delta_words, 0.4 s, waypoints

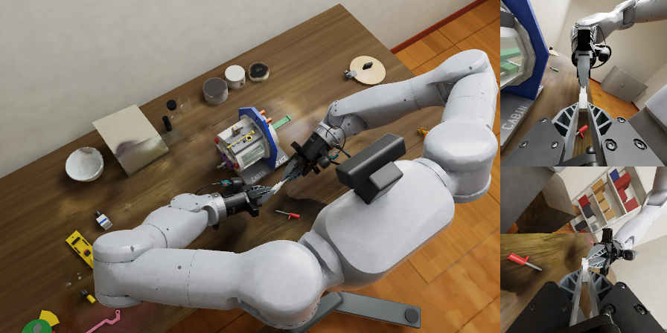R 99 990 412, -71 30 -64, -53 -82 20, 5. L 59 1003 379, 88 27 39, 48 -49 -73, 12. Camera 1134, 0 91 42, 100 0 0

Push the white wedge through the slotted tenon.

R right 1 up 1 away 1 open 11 L right 1 near 1 tipaway 0 close 12
